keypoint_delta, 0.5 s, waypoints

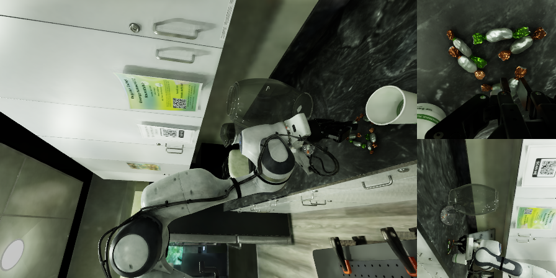R -425 512 365, 21 97 14, -53 -1 85, 18. Camera 552, -83 13 53, 16 99 0

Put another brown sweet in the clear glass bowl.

R496478493490500514508501483
